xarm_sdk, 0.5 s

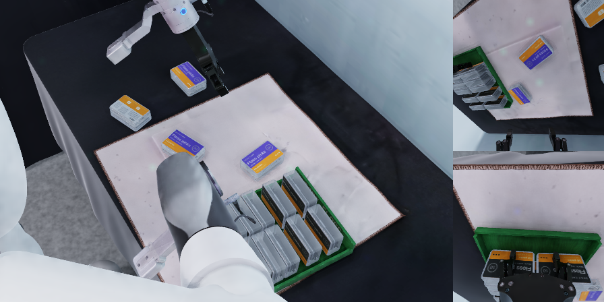R 368 -152 33, 25 -1 -97, 1 100 0, 69. L 492 118 196, 32 -37 -87, 35 90 -26, 69. Camera 141 -550 932, 30 54 -79, 88 -48 0
right.set_servo_cartesian([368.0, -152.2, 33.0, -179.7, 14.8, 179.3])
right.set_gripper_position(843)
left.set_servo_cartesian([491.5, 118.0, 195.7, -163.4, 24.5, 165.9])
left.set_gripper_position(841)

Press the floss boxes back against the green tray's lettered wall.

right.set_servo_cartesian([417.5, -152.2, 31.0, -179.8, 14.9, 179.1])
right.set_gripper_position(850)
left.set_servo_cartesian([491.5, 117.8, 195.9, -163.4, 24.5, 165.9])
left.set_gripper_position(850)
